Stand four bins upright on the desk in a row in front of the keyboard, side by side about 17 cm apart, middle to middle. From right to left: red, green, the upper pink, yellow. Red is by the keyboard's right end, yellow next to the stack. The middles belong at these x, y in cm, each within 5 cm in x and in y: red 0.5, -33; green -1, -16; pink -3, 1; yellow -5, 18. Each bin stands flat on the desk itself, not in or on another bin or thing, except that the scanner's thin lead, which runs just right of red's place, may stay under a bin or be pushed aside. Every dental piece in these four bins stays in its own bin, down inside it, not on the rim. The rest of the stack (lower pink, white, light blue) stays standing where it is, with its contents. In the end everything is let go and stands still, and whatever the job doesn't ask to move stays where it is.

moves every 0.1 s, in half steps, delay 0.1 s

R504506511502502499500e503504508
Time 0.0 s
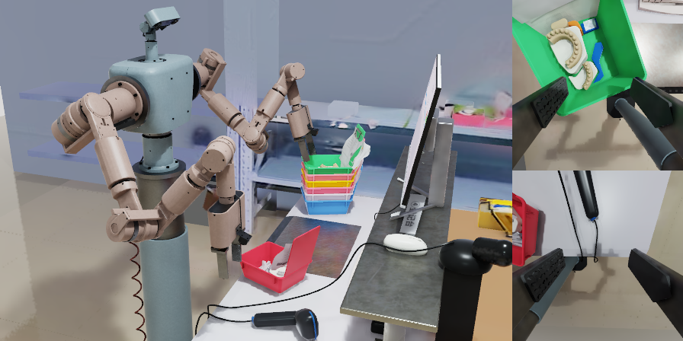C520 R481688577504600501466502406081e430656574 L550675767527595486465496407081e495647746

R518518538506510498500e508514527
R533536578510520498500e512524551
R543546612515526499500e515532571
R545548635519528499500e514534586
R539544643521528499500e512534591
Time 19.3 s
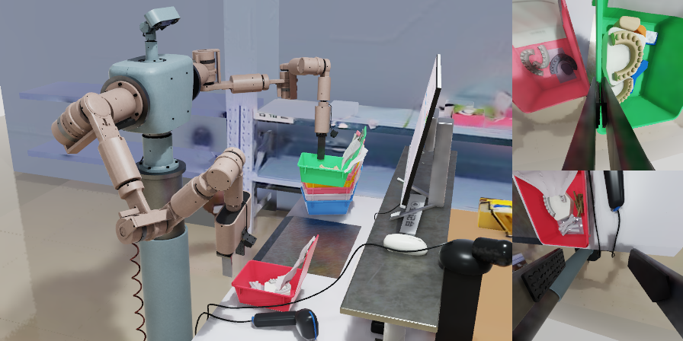C520 R483689585499597523466522408081e435656580 L557671741496598479484478404001e530602820

L447606315503510503500e510524328
L435606315504512501500e492526320
L424602321503512497500e474526324
L418592332500512494500e458526337
L414580346499514492500e446526352
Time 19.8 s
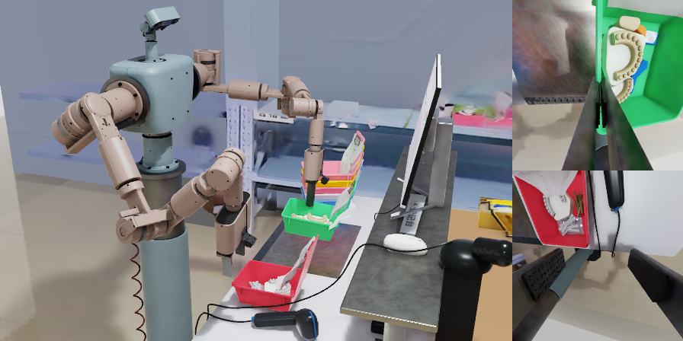C520 R483689585499597523466522408081e435656580 L542698694493598481477480405001e530608778

L419562366497512491500e439522373
L425546389497510491500e442516400
L441532419497508492500e452512426
L463518452497506497500e470506458
L484506480e488502483
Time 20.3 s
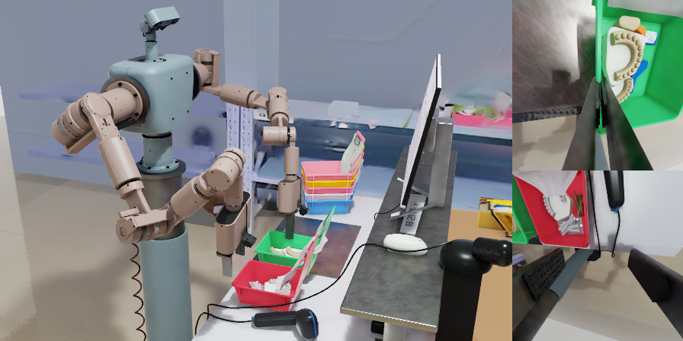C520 R483689585499597523466522408081e435656580 L525711665499598478467479408001e517612751

hold
hold
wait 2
L500512500
L499524498
L497520499
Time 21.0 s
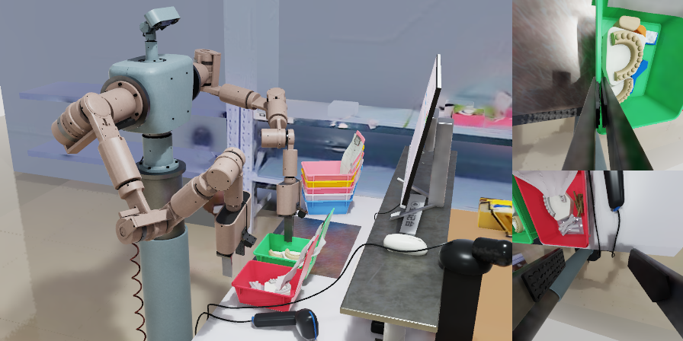C520 R483689585499597523466522408081e435656580 L525712664499597478467479408001e516613749

L497516499
L499514498
L497508499502500499514
L498504501500500500514
L500502500500500500505
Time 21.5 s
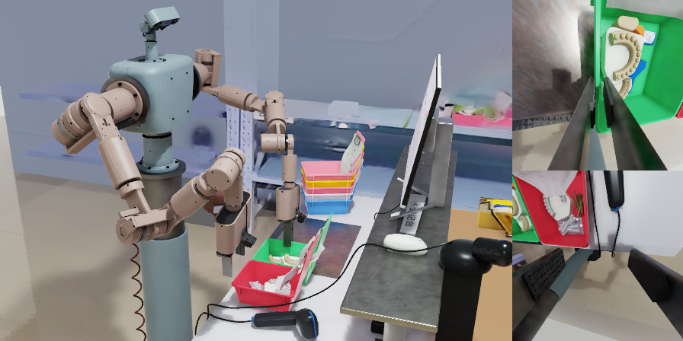C520 R483689585499597523466522408081e435656580 L524716663499597478467479408011e514615748

L501500502
hold
hold
L499486503
L500472506
L510450528496500501516
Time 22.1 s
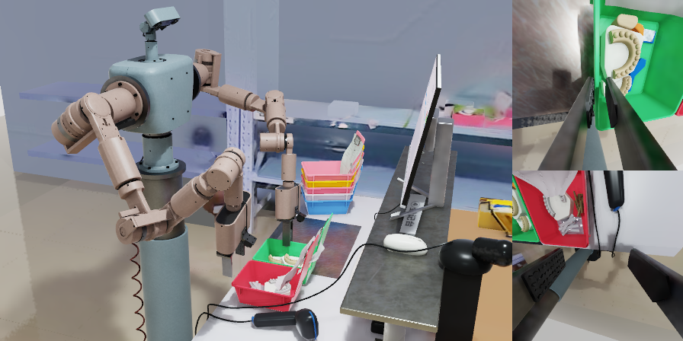C520 R483689585499597523466522408081e435656580 L524713664499598478466479408014e517613752

L517432551493498505516
L530428570491496505505
L538430582489496506500
L536432587488496507500
L535432585488494509500
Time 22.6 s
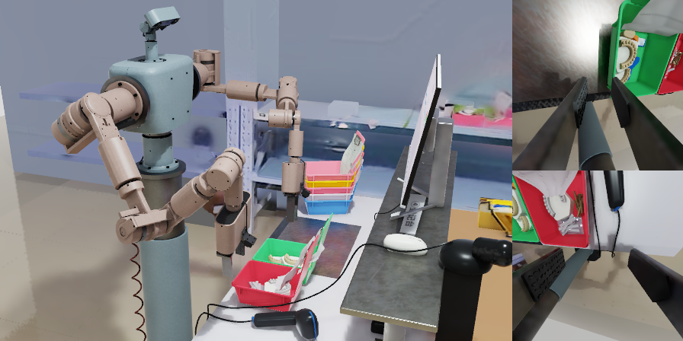C520 R483689585499597523466522408081e435656580 L528698679494596471469471410029e528605771

L533432586490494508500
L533432586490494508500
L532436582488494507500
L531440578490494508500
L523456558493494505500
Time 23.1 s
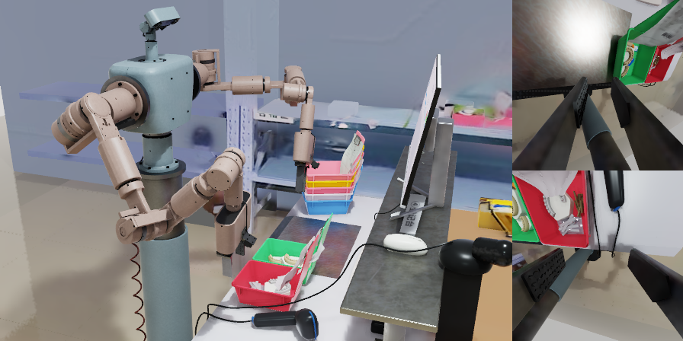C520 R483689585499597523466522408081e435656580 L536681701489592461475460412029e534600800

L514470533495496504500
L506486517
L501496504
hold
hold
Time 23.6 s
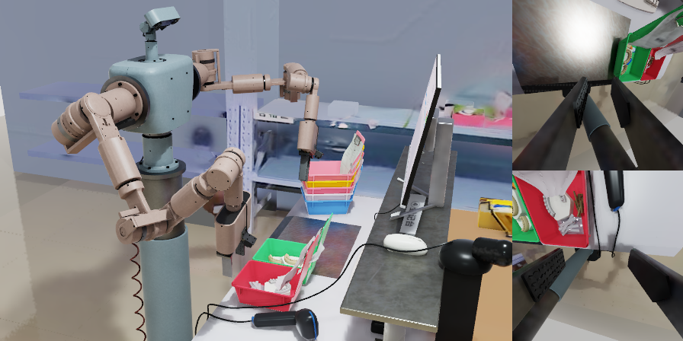C520 R483689585499597523466522408081e435656580 L539676707488590459478457413029e533600811

L510500516500498500500e499506515
L535502562504494499500e493524550
L564506623508486497500e480544590
L581514681511478496500e464558624
L584516729516474496500e444558639
L568518756521470499500e431550638
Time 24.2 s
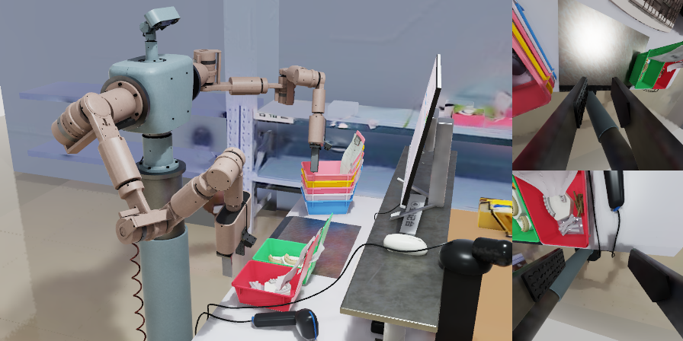C520 R483689585499597523466522408081e435656580 L552676737494593464486463408029e528607829

L544516754523470498500e426538623
L521510716521474499500e431524597
L506504638513484502500e455510559
L499500556504494501500e481502524
L500500511
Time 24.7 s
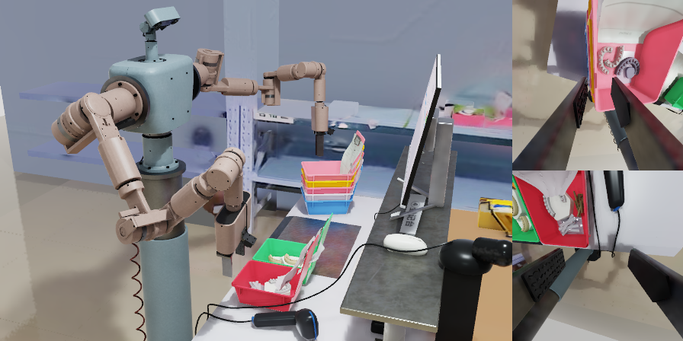C520 R483689585499597523466522408081e435656580 L561679787501598479504479402029e513615853

hold
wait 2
L499512496
L500524494
L500528494500498500500
L498528494
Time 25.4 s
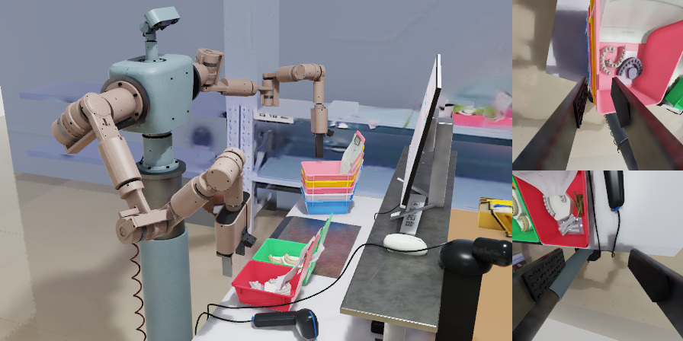C520 R483689585499597523466522408081e435656580 L561682787501598478505478403029e513616854

L498528494
L497528492
L497528492501498502500
L499518496
L499506498502500499471
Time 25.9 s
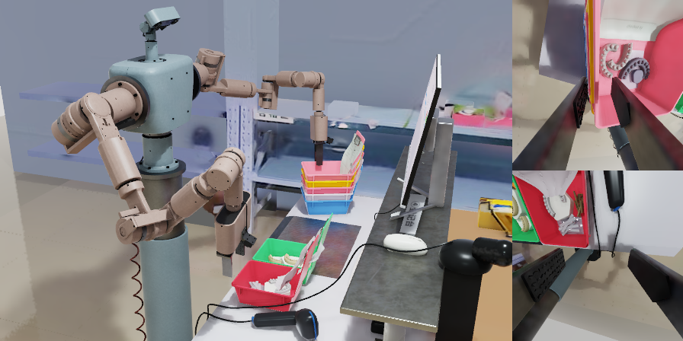C520 R483689585499597523466522408081e435656580 L560688785501598478506478403029e512619853

L500500500502500499471
L500500500500500500494
hold
hold
hold
